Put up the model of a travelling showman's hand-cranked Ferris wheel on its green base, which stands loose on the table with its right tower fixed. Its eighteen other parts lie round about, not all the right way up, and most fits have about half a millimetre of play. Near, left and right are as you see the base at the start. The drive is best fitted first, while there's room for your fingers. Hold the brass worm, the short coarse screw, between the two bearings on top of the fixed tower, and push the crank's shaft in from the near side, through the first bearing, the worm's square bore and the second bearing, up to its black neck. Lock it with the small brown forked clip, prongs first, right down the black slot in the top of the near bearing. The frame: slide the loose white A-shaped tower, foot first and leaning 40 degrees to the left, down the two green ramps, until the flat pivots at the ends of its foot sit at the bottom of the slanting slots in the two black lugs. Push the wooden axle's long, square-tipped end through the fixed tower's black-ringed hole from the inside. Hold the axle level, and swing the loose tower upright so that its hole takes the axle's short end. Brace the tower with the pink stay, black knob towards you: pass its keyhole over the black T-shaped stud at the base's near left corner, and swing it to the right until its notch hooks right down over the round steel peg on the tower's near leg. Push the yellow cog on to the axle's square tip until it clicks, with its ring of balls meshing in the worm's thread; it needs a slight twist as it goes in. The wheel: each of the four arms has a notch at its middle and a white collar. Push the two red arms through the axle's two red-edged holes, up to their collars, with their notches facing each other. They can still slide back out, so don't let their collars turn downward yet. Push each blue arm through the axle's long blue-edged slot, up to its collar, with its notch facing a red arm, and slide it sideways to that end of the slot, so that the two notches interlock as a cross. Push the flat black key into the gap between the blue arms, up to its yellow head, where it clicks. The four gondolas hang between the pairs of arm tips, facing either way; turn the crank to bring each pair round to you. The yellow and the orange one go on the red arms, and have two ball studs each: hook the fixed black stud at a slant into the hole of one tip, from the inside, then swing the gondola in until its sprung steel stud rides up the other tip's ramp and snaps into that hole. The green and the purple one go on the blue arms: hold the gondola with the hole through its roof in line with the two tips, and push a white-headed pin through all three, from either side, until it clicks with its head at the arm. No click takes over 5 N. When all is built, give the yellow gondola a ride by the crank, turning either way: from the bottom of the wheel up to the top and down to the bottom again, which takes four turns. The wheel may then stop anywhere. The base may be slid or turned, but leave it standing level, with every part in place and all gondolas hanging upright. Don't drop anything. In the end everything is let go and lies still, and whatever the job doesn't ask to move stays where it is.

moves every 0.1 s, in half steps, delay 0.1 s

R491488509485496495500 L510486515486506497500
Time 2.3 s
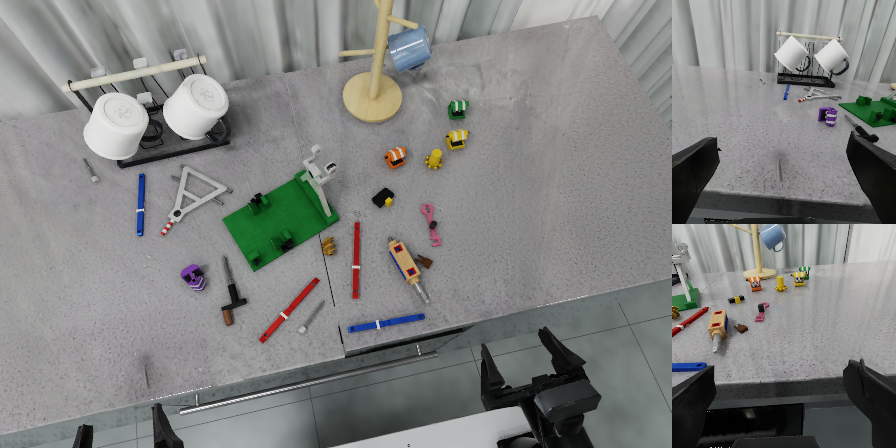C567 R569674276476524594597506524100 L422668245476511596596492525100

R479474516473490493500 L519470532471514493500
R463448532467484489500 L531450551463522492500
R450412545471482491500 L540438562463526492500
R443408556475482490500 L541448566465524495500
R441418558479484490500 L540460564467522495500
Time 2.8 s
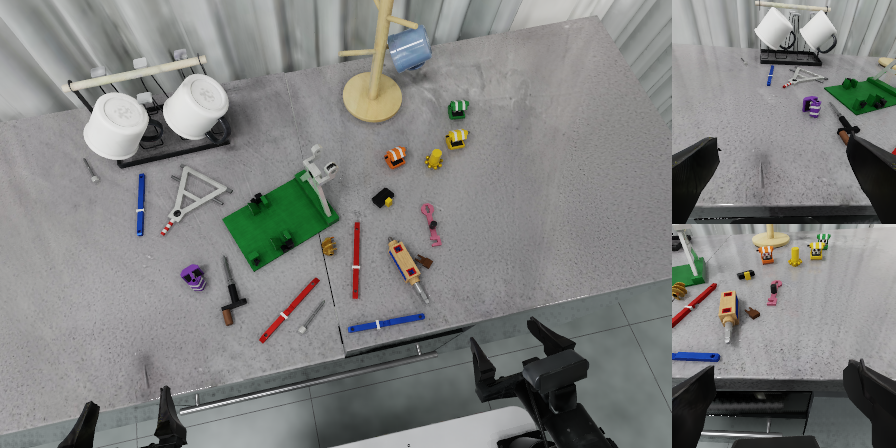C567 R563671279470546584595506531100 L426662253487532594598492516100

R443428556481486492500 L538468559472518497500
R443438558483488492500 L538474559472516499500
R440442560485490489500 L538478561472516501500
R440446560485490491500 L536480561474514501500
R438450562487492491500 L540484564472512501500
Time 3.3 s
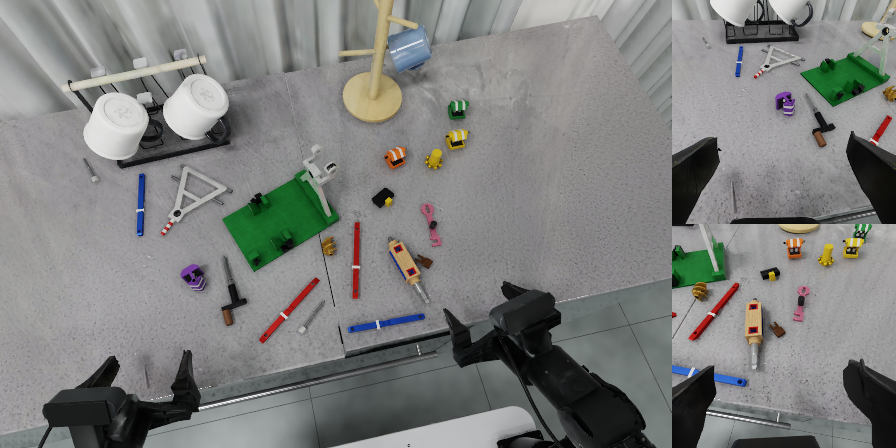C567 R551663289466562570591504540100 L434657266499553585600494505100

R438456562487492489500 L545486568472512503500
R437460558489492491500 L543490566472510505500
R460464542493496495500 L526492542482506504500
R469462535500500496500 L521488532486504503500
R473462531500500496500 L521488528488502503500
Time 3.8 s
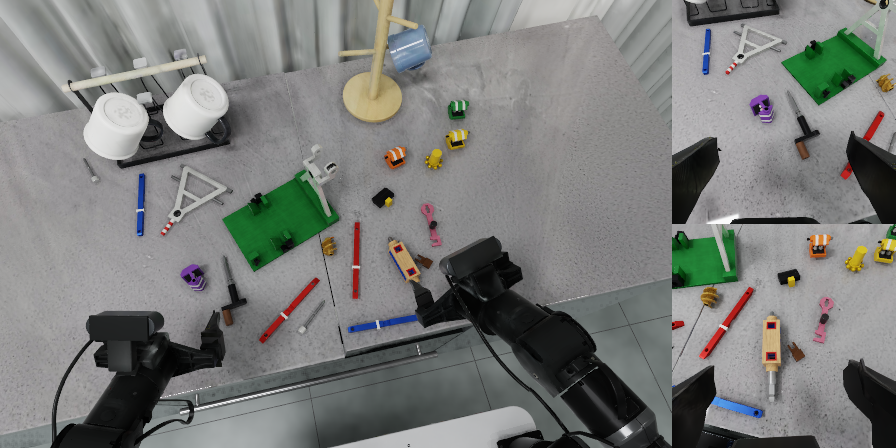C567 R539662300468573560589502545100 L441657279504569573600496498100

R473462531 L521488528490502503500
R477462528502500498500 L516486523492502503500
R482462524 L514486517494502505500
R486460519504500500500 L511484511494502505500
R488460517 L509482507
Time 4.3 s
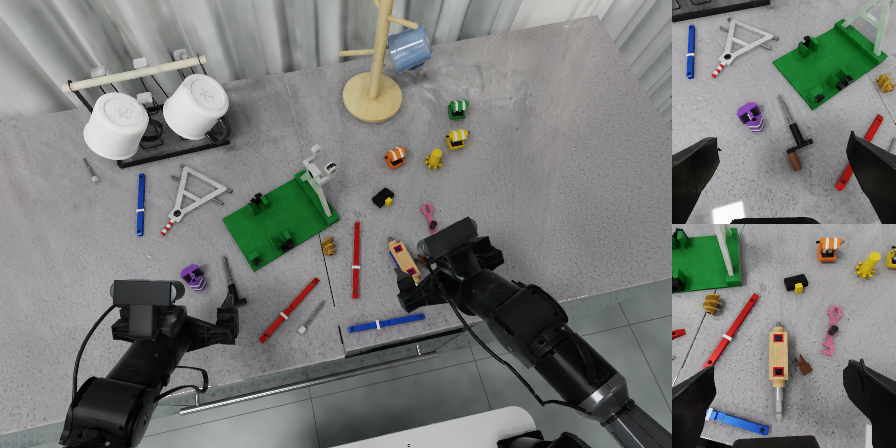C567 R534662304470577557589501547100 L445658286504574567600498496100

R489458515504500500500 L507482505496500502500
R489458515 L507480505
R491458515 L507480505496500502500
R495460513 L504480500
R499460508506502501500 L501480494
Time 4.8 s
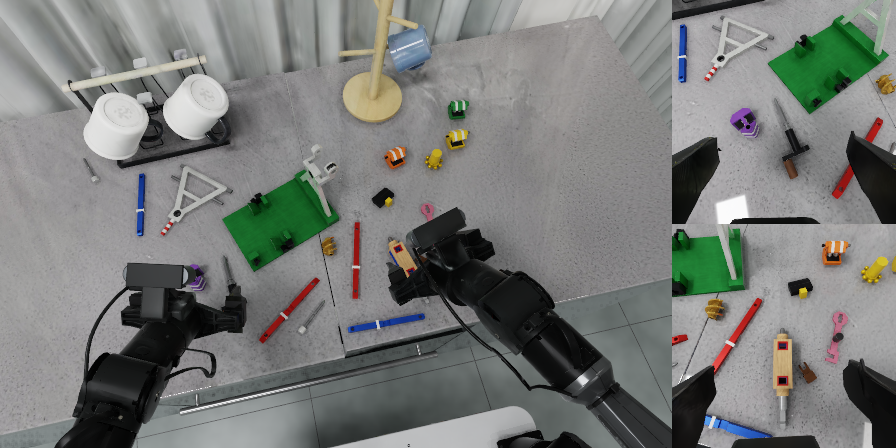C567 R531662307470578555588500547100 L447659290504577564600499495100

R501458506506502501500 L499478488
R503458506506502501500 L497478488
R503458506506502503500 L497478488
R503458506508502503500 L497476488
R504466504506502501500 L499478490
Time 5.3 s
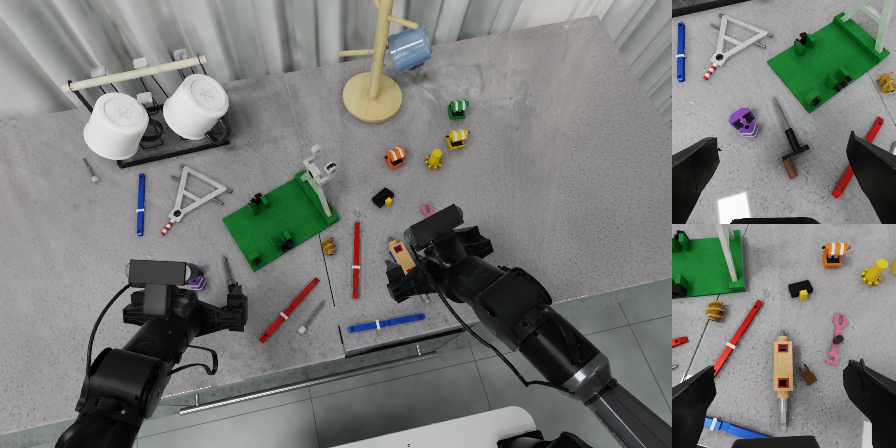C567 R531660307471578555588500547100 L447659290504578563600499495100

R504474502 L499482492
R502484500 L500488496
R502490498 L500494498
R500496500
hold
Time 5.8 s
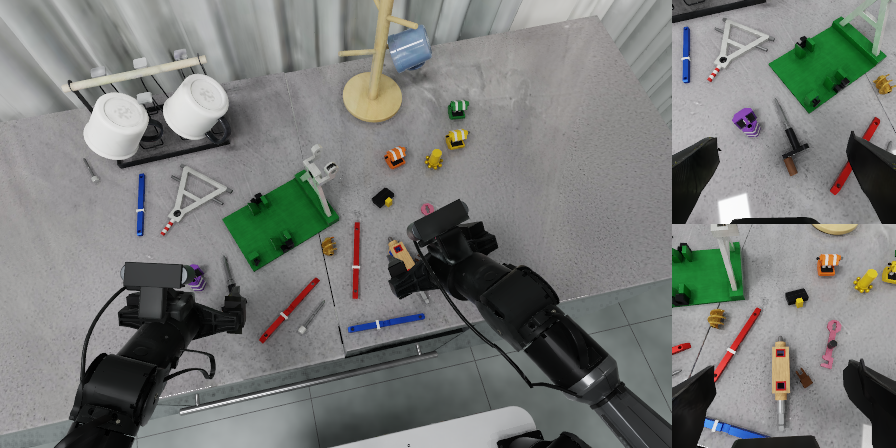C567 R531657308471577557589499546100 L447657289503577564600499495100

hold
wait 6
R470506501500506498460 L479512492493500509500
R442512504500512496460 L458524482486500519500
R440516506499514494460 L454528480484502522500
R441528510499516492476 L450544483482502524500
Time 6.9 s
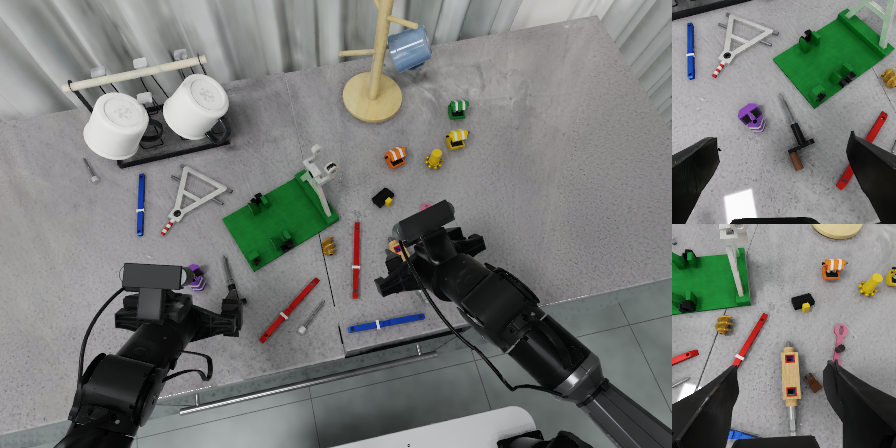C567 R525657308473577558590498544060 L445658287500579561600504495100

R441536512499518492489 L452560487480502522500
R435542514499520490500 L448576487478500524500
R457532512499516492500 L461568490482500518500
R463534514501514490500 L463572494484502518500
R463540516501514490500 L462578498483502516500
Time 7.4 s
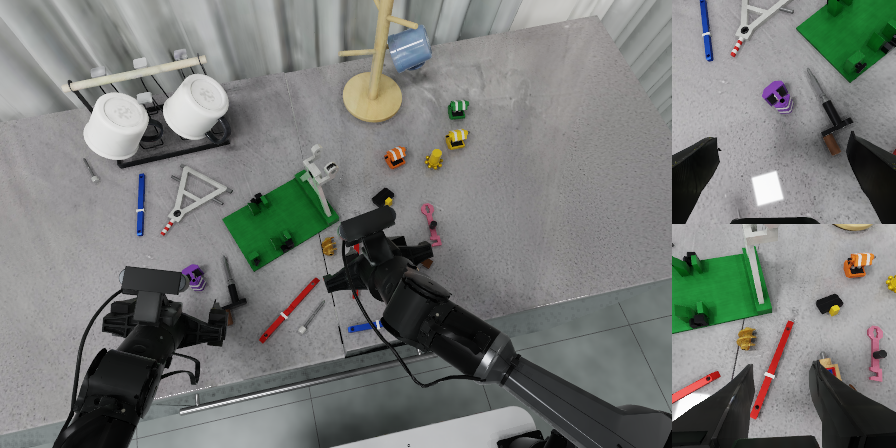C567 R510664310481578560594496535043 L437665285490583554598516493100

R458544518503516490500 L460584498484502518500
R471536515503514490500 L466572497485502515500
R481530514503512490500 L478548496489500509500
R491522515503512490500 L485530495492498505500
R496518517503510490500 L489522493494498503500
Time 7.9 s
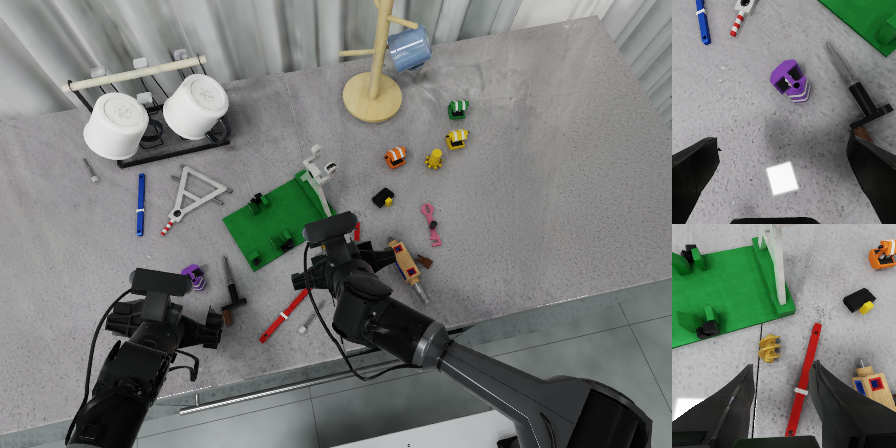C567 R499673312487579560596494528043 L432675286484585550597523491100

R501514514503510490500 L491520493494498503500
R505510512505508489500 L491522491494500503500
R509504509505508489500 L491522491492500503500
R511500509505506489500 L493518493494500503500
R513498509505506489500 L496510496
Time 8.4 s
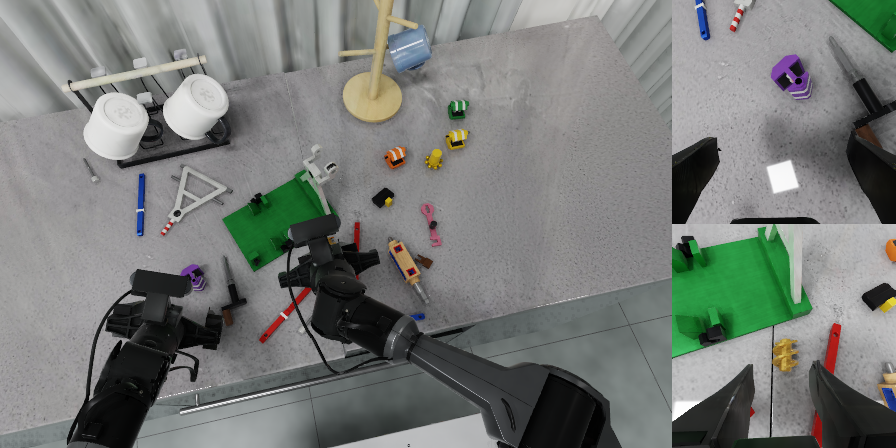C567 R495679313490579560596492525043 L431676285484586549597524491100

R515496509505506491500 L496506496
R515498509505508491500
R517492508505508491500
R521488508505506491500
R525484506505504491500
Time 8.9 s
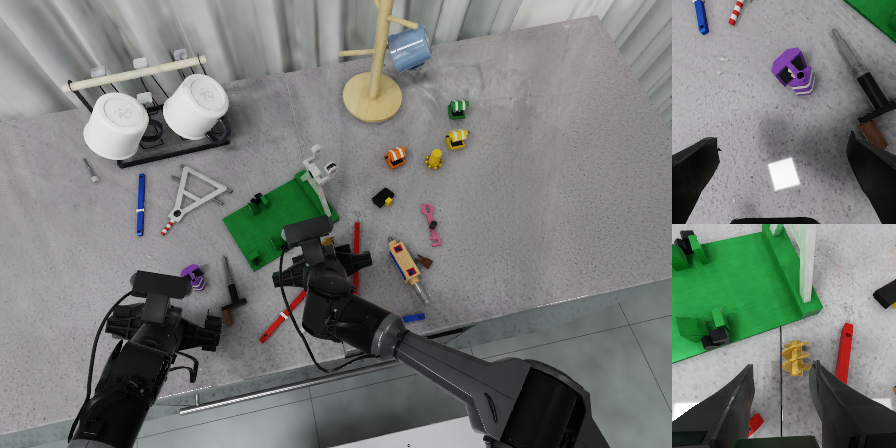C567 R493682314492579560597492524043 L431677285483586548597524491100

R527482505505504491500
R527482505505504491500
R527482505505504491500
R523484506505504491500
R516486502504502496500
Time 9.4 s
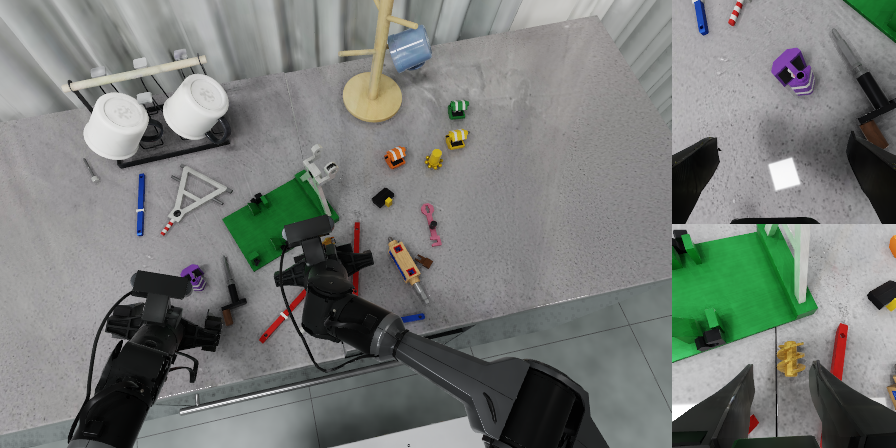C567 R494681314494579561597489523043 L431677285483586548597524490100

R510490501
R506494499
R504500500
R504504500
R502504500
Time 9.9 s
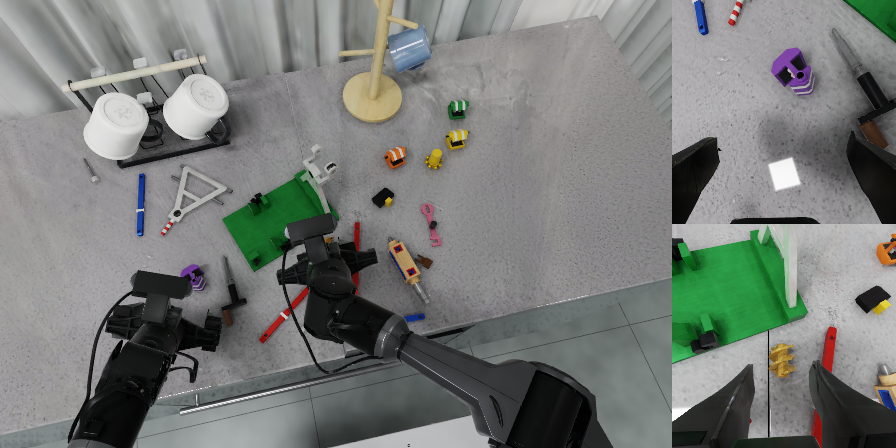C567 R495679315495578562597488522043 L431677285483586548597524490100

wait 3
R501512508
R499524514
R500532516500502500500
R494536517
R493534513
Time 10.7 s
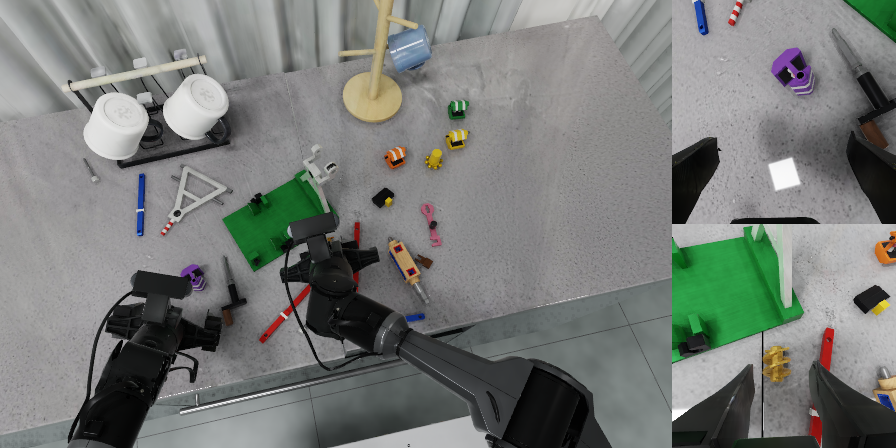C567 R496682316497578563597487521043 L431677285483586548596524490100

R493524511
R493520509
R493520509
R493522509
R493524511
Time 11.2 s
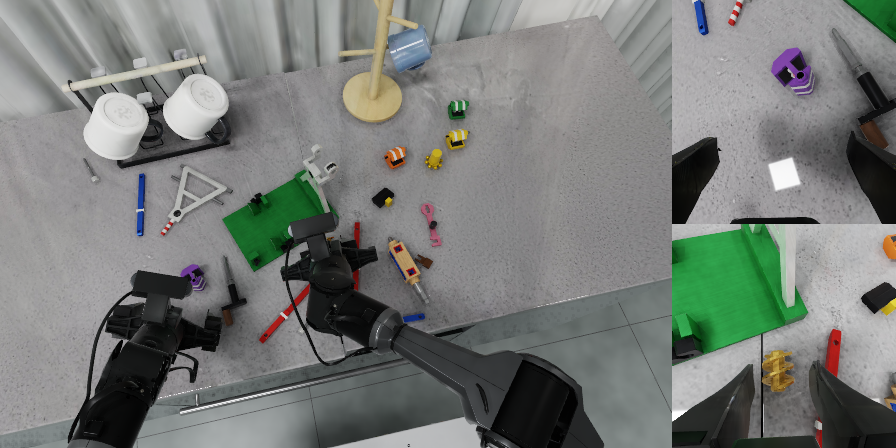C567 R496685318497578563597487521043 L431677285483586548596524490100

R495522509
R494516505
R496512502
R494510503
R494510501
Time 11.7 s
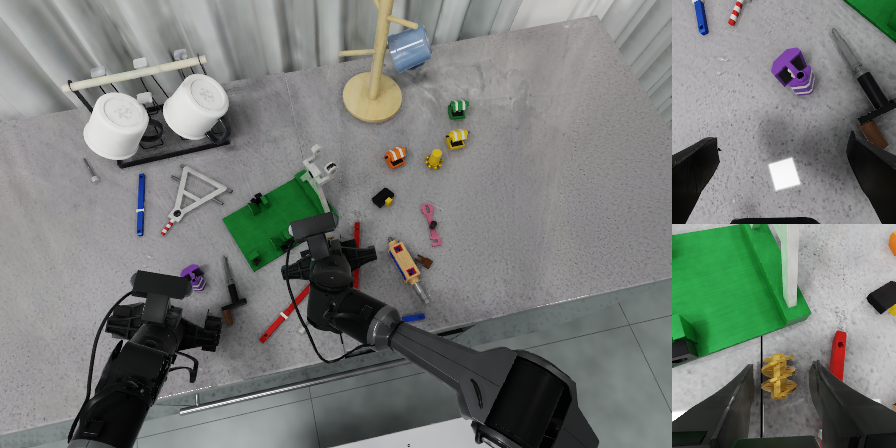C567 R496687319497578563597487521043 L431677285483586548596524490100

R496508500
R496508502
R496506500
R498504500
hold
hold
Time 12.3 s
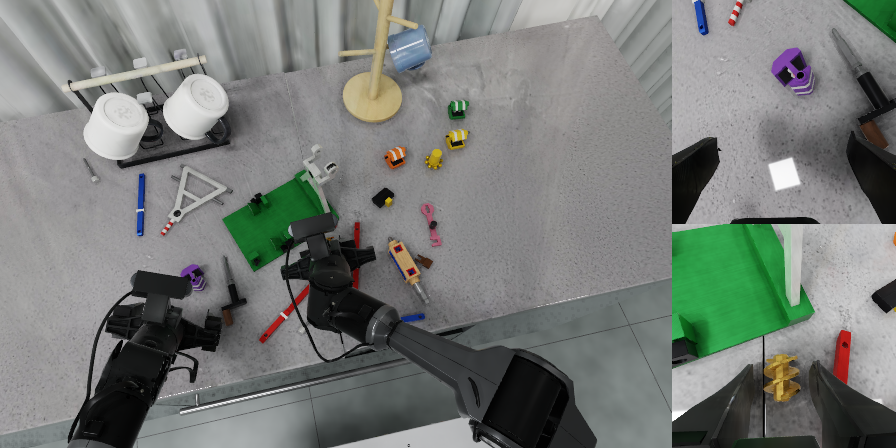C567 R496688319496578562597488521043 L431677285483586548596524490100

hold
R500500500498500502460
R500500500498500502460
R500500500500500502474
R500500498500500500474
R500500498498500500474
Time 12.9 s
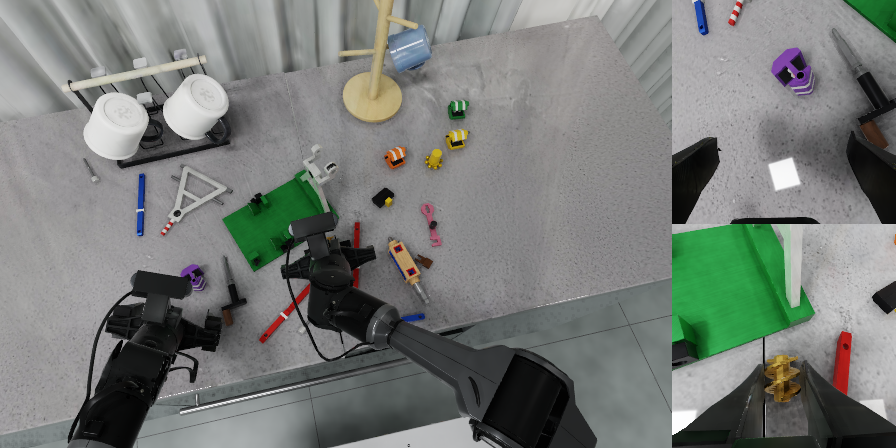C567 R496688319496578562597488521027 L431677285483586548596524490100

hold
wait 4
R500476500 L523486506499486490460
R500452502 L545472512496474482460
R503426508499498506490 L558470516496466478460
R506404518499498512490 L560478516496464476462
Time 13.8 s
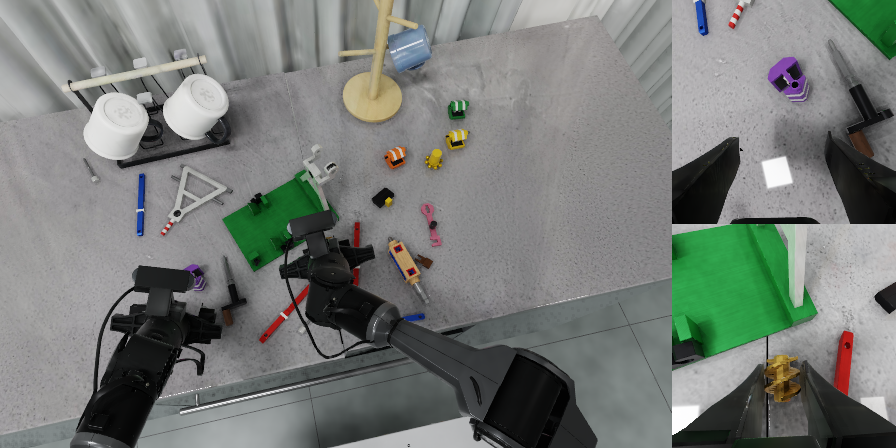C567 R495686319495580560597489522027 L434675286483587546598520498059

R506410520501496514490 L547488509494470480475
R502410522500494516490 L541498510494472482491
R502408524498492518490 L541504510494472482500
R501402528496492522490 L545508512494470482500
R501398530495490527490 L546514514496470480500
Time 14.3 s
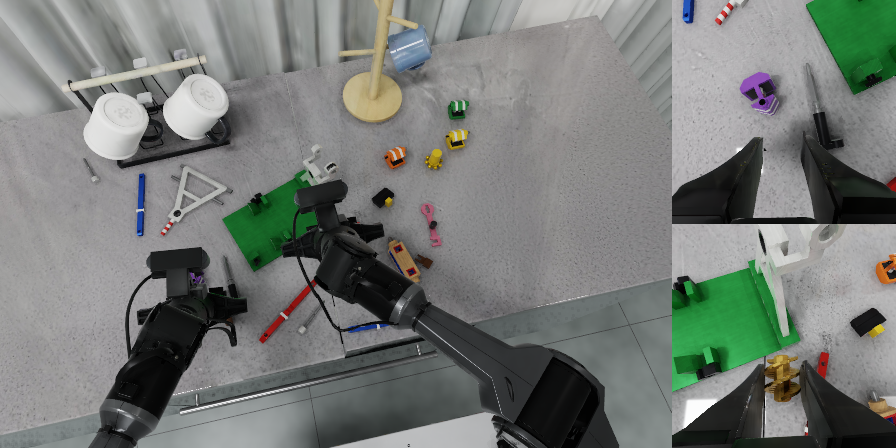C567 R496671323487581557597499524027 L444675291485590541598509517028

R499396532495488529490 L546520516496470480500
R495398531495486531490 L544522516496470480500
R493400535493486535490 L531512507497478486500
R492400539492484539490 L518500498497488492500
R489424533495486533490 L507492493498494496500
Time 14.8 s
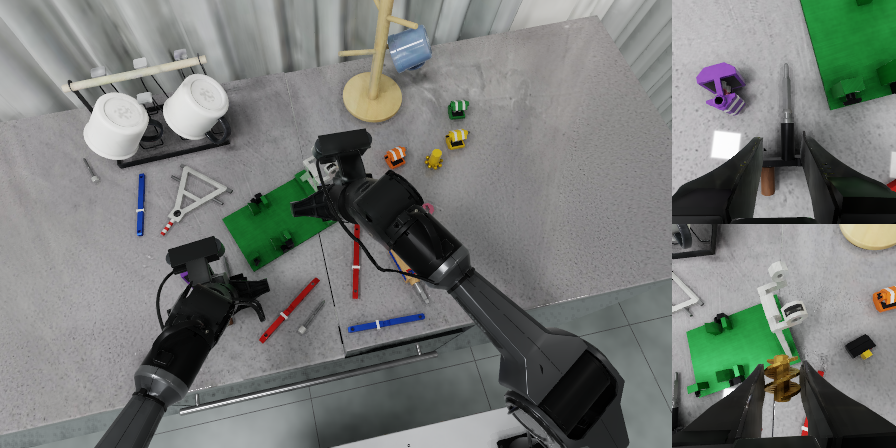C567 R498653330470582548594518529027 L451680294487592537594500533028

R489436535494486537490 L505488493
R486438540490484543490 L505488493
R486442546489482549490 L503490492
R486448546489482551490 L503492492
R486464546489482553490 L503494494
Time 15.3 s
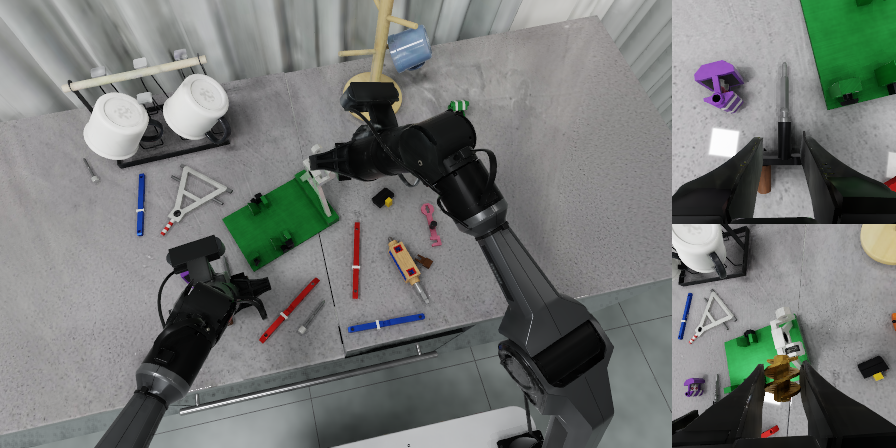C567 R500645339449578537585541532027 L451680294488592536594499534028

R484476544489482555490 L502492498
R484494540487482555490 L500492500
R481500536487482555490 L500494500
R480488524492488545490 L500496500
R477486516496490541490
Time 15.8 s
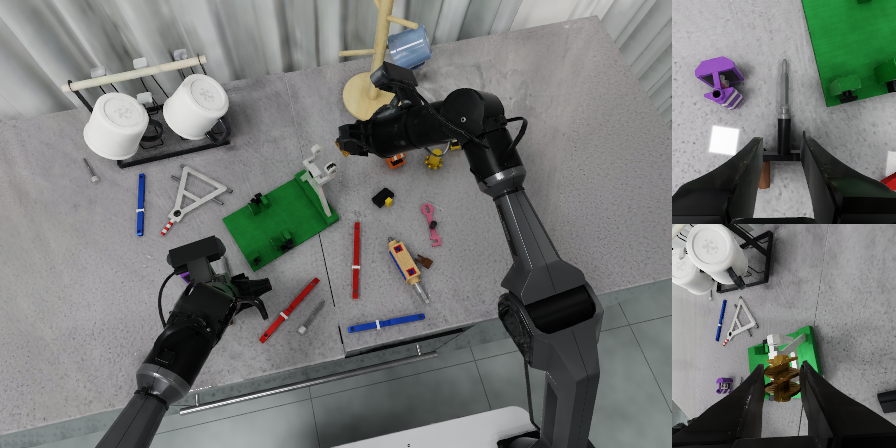C567 R502651349428565523569565533027 L452680294488593536594499535028

R475482510498492536490
R473480511499494536490
R475478510499498534490
R479472510499500530490
R476466504501500528490
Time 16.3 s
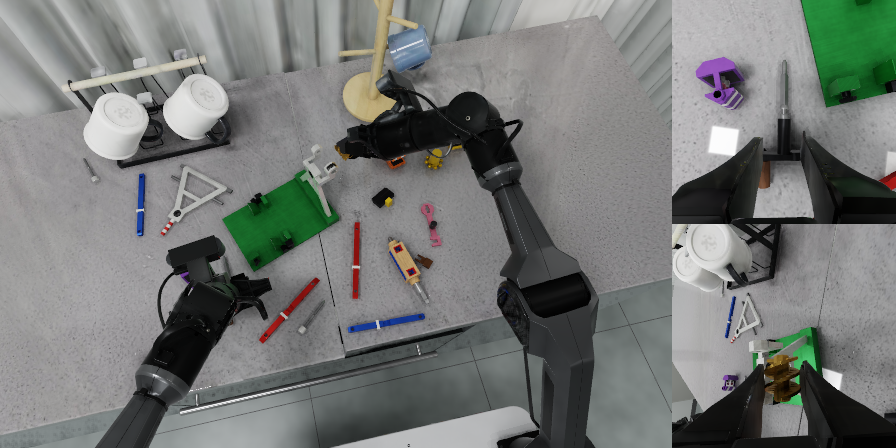C567 R501658351420558516560573533027 L452679294488593536594499535028

R474462499501500526490
R469460495500502524490
R467460493500502524490
R465458491502502524490
R467448491502500524490
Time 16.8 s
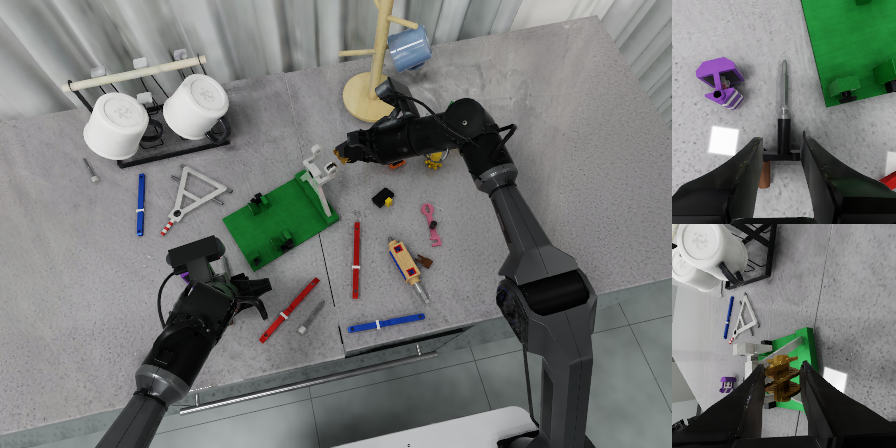C567 R501662352419557515558575532027 L452679294488593536594499535028

R471440491504500524490
R475434492504500524490
R475436492504502522490
R475436492502502522490
R475436492502502522490
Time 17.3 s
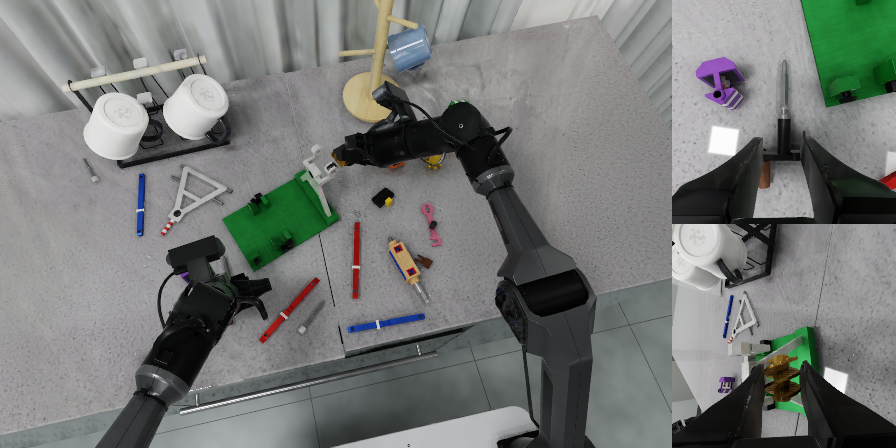C567 R500663351419556515558575533027 L452679294488593536594499535028

R477444492502500520490
R483458496500500516490
R488472497499500512490
R494484499499500508490
R498492500
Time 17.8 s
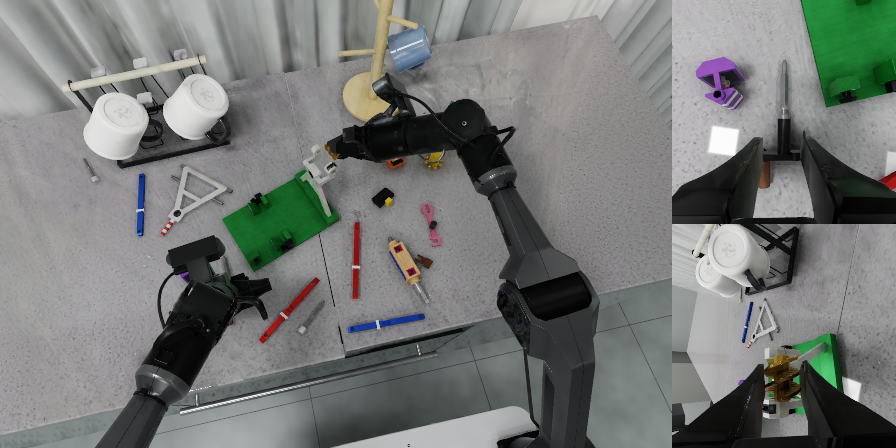C567 R497656351414549516551579533027 L452679294488593536594499535028

hold
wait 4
L498512502
L499524506
L499524506
L497530506
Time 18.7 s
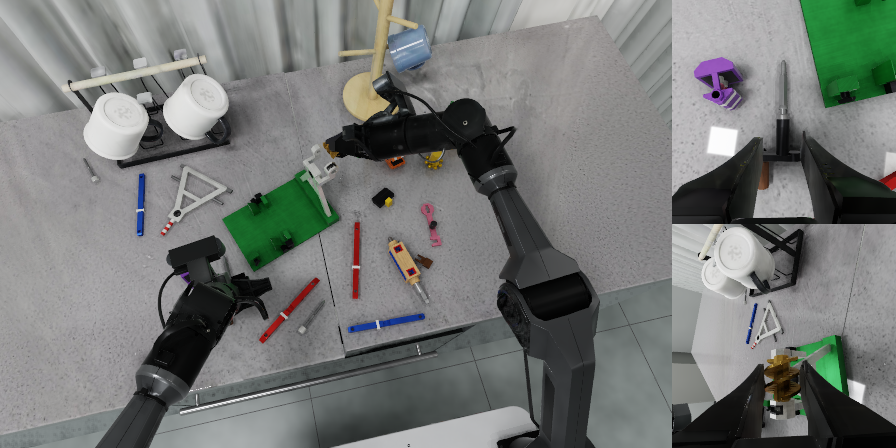C567 R496655351414548516550580533027 L452680294488592537594498535028

L495536507
L495538507
L494532505
L492528505
L493528507
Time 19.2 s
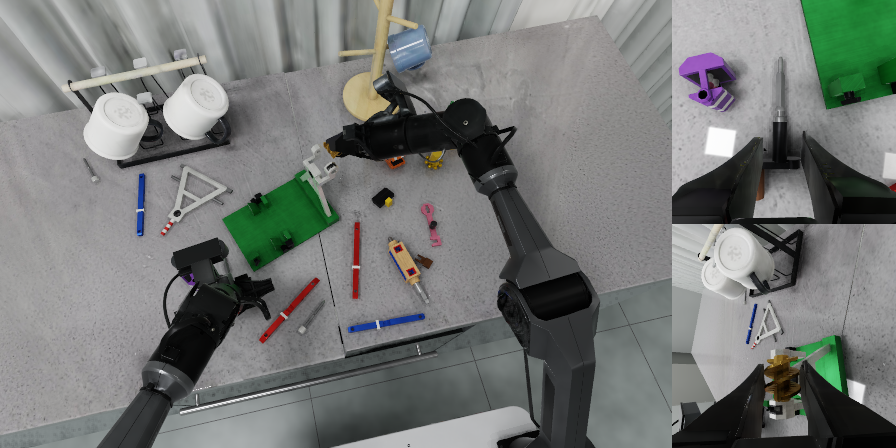C567 R496655351414548516550580533027 L452683295489592537594497535028

L493532507
L491534507
L490528505
L492522503
L492516501
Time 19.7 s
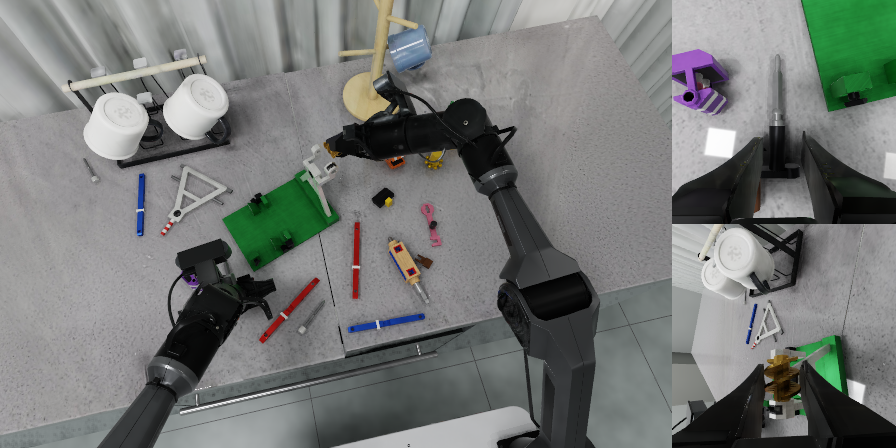C567 R496655351414548516550580533027 L453686296489592537594497535028

L492516501
L492516501
L492516501
L492512501
L496506500
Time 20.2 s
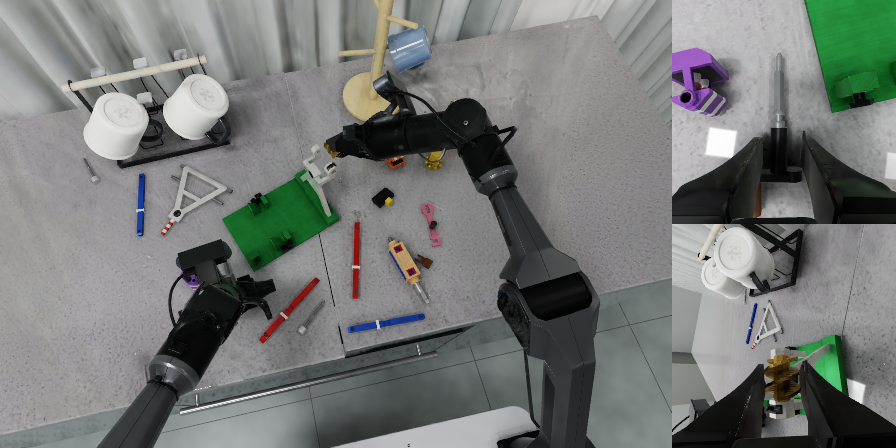C567 R496655351414548516550580533027 L452688296488592536594498535028

hold
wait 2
L498504500500502500500
L496506498
L496504498
hold
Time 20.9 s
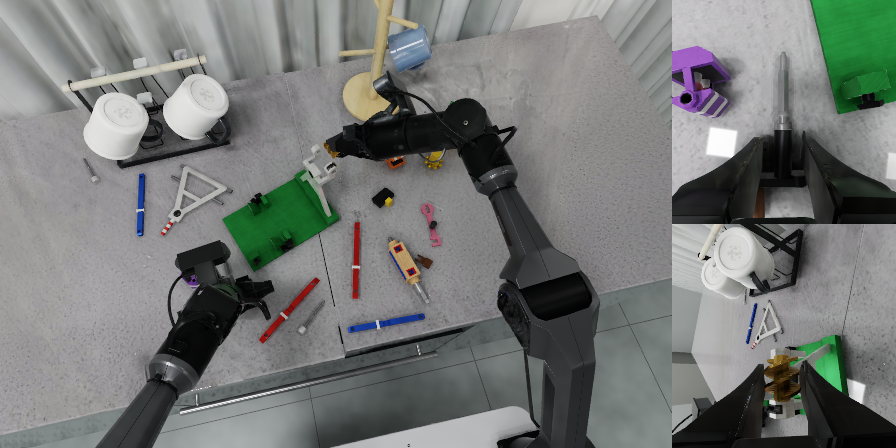C567 R496655351414548516550580533027 L451689296488592536594498535028

hold
hold
L500498500500502502471
L500498500500502502471
L502498500500500500486
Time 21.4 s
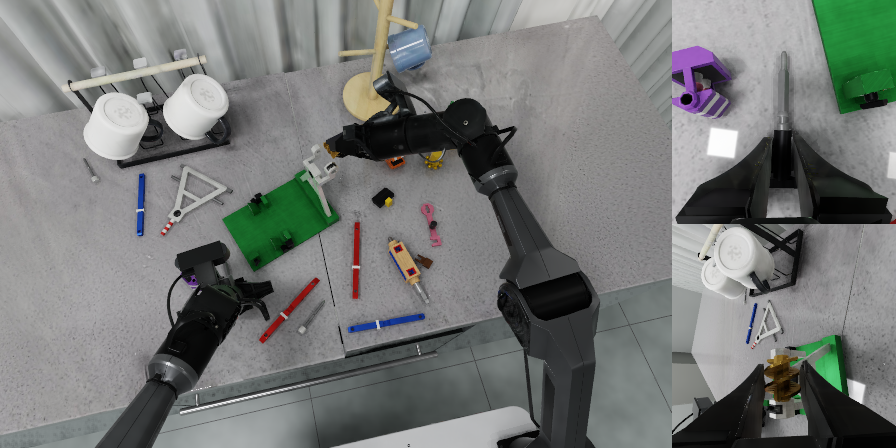C567 R496655351414548516550580533027 L451689296488592536594499534013

L500498500500500500488
L500498500500500500488
L502498500500500500488
L502498500
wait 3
L502472500
L504444500502500498490
L533424509507498487490
L562414516514494475490
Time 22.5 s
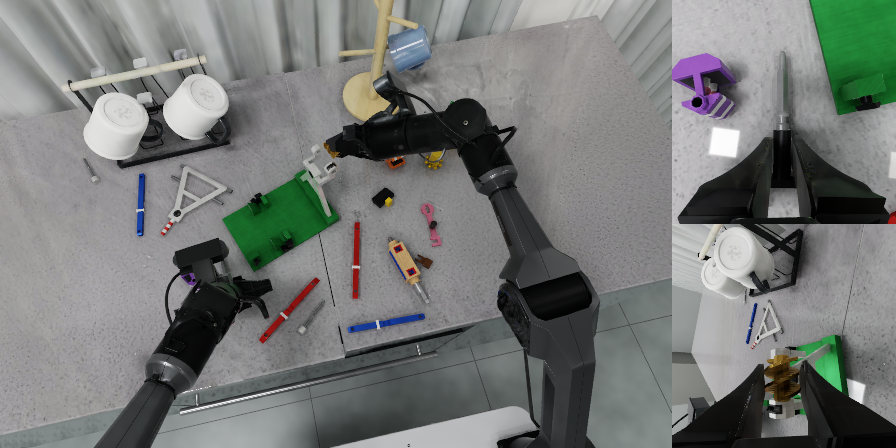C567 R496655351414548516550580533027 L451685296488592536594499534012

L589416524519492464490
L607418528522490456490
L605428528522490456490
L599434529522490458490
L587440528520492462490
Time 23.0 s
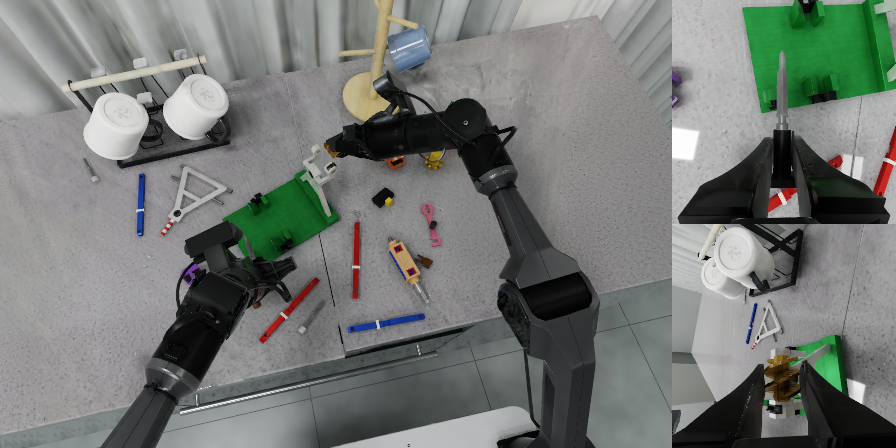C567 R496655351414548516550580533027 L467673301504589545589476538012

L587442532522492462490
L592446535522492460490
L588450536522492462490
L590454539522492460490
L594452541524492459490
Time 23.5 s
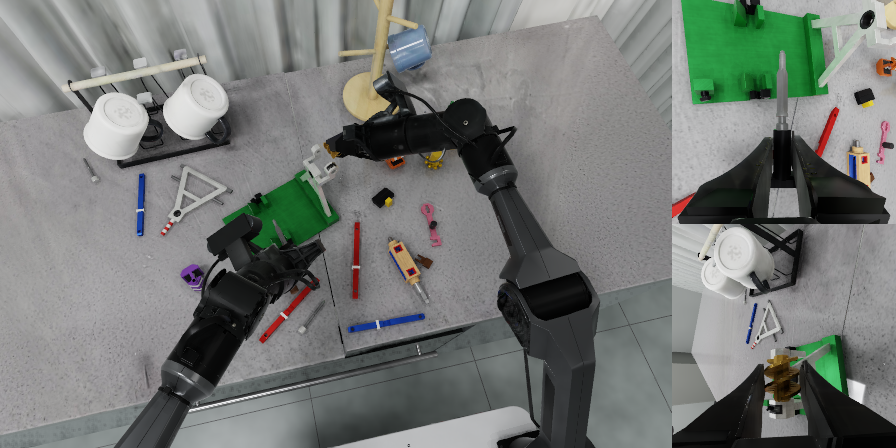C567 R496655351414548516550580533027 L481666305518582554580456540012

L590452539524492459490
L592450541524492459490
L593450545526494459490
L589448544526494461490
L580448542527496463490
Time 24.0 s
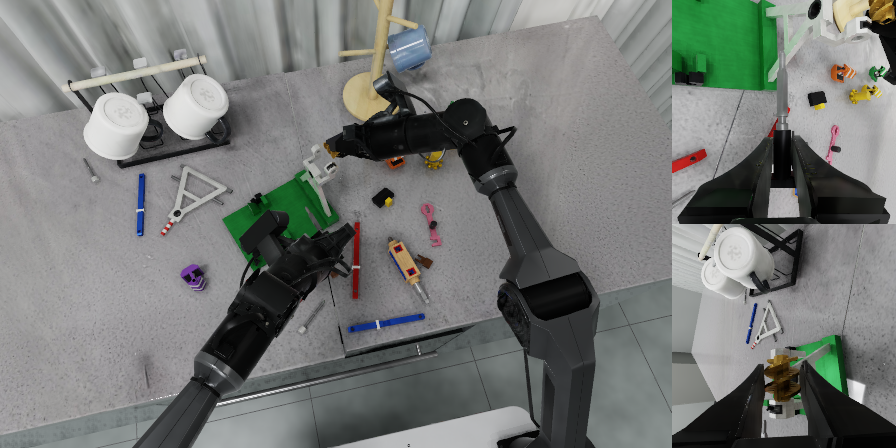C567 R496655351414548516550580533027 L496665312529572563567438541012

L572448537525496465490
L562446534523498470490
L555446529521498472490
L548444523520500476490
L540444516518502478490
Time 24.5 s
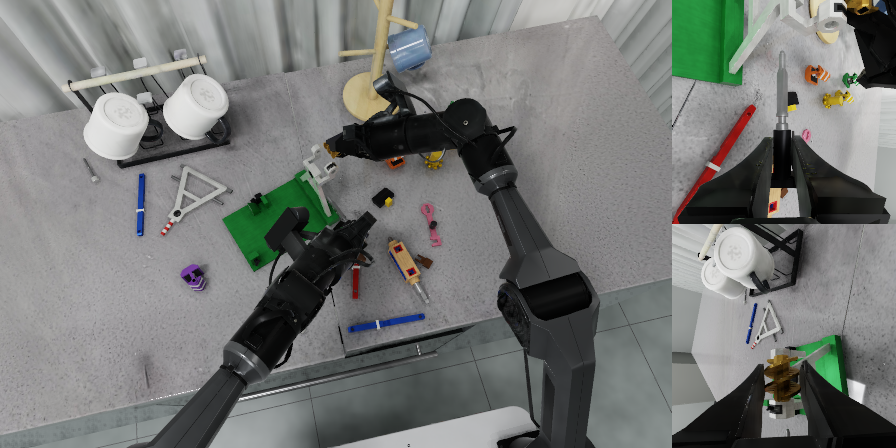C567 R496655351414548516550580533027 L505665317534564569557428539012

L528444517516502482490
L520444520517504484490
L516444525517504484490
L514444525517502484490
L511444527516502482490
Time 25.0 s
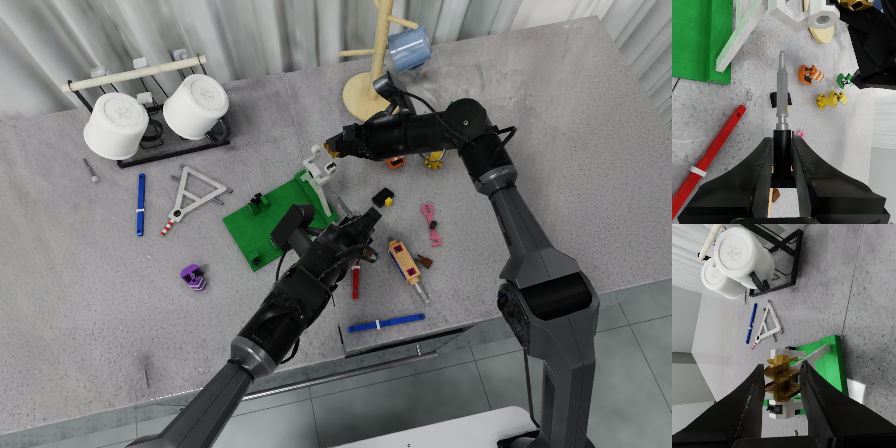C567 R496655351414548516550580533027 L507665319535562570555426538012

L512442523516502482490
L514442517517502484490
L517440512517502484490
L517440510517502484490
L517440510517502484490
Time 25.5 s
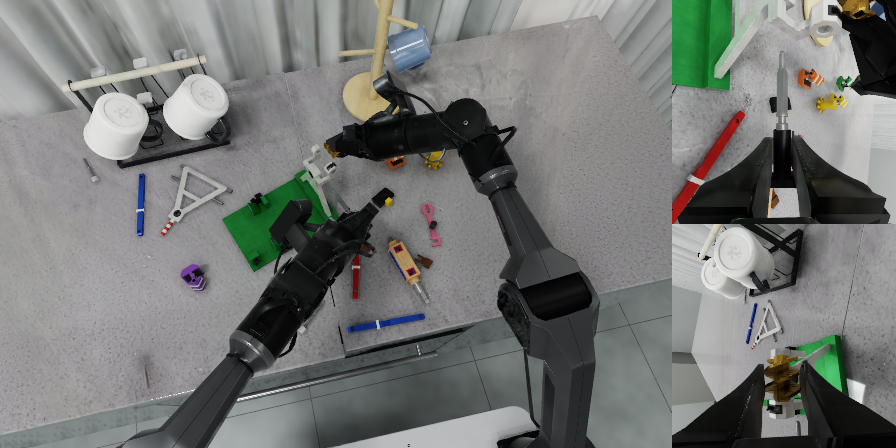C567 R496655351414548516550580533027 L507666321535562570555426538012

L517440510517502484490
L515448509513502487490
L511460505509502489490
L506472501505500493490
L502482500
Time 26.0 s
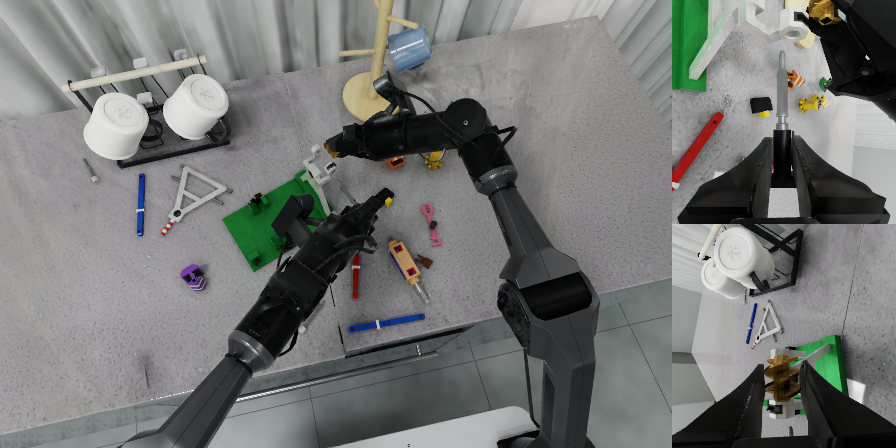C567 R496655351414548516550580533027 L509660323539556573550421534012

L500492500
hold
hold
hold
R498502500504508502490
